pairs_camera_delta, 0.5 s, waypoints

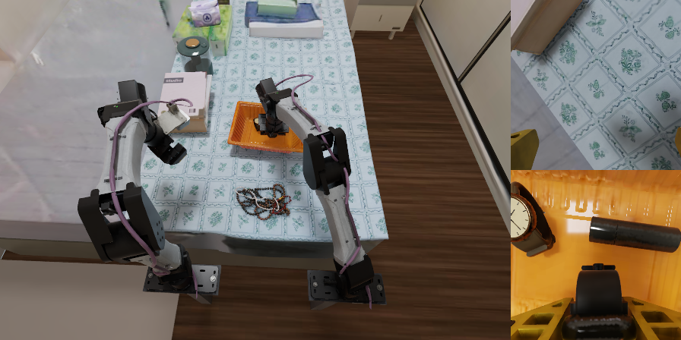R 61 -139 1010, 0 21 98, 100 1 0, 31. L -256 -79 805, 8 11 99, 73 67 -14, 94. Camera 843, 0 -52 -85

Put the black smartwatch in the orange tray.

R: position x=+3 y=+12 z=+18 rotation rx=-1.1 ry=+0.4 rz=-0.7 grip=-8 | L: position x=+0 y=+0 z=+0 rotation rx=+0.1 ry=+0.0 rz=+0.0 grip=+1
